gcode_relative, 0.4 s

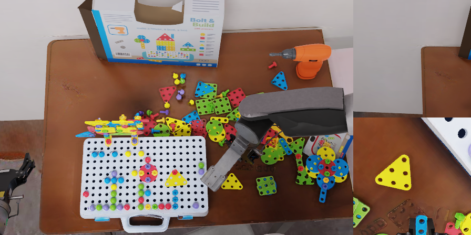R 320 -182 32, 0 -1 -100, 90 43 0, 13. L 466 329 168, 79 -18 -59, -24 -97 -2, 70. Camera 120 67 1089, 31 -12 -94, -36 -93 0

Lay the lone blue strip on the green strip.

T1 G91 G1 X-23.0 Y-7.9 Z1.1 A-0.1 B-0.2 C-6.4 S0.0
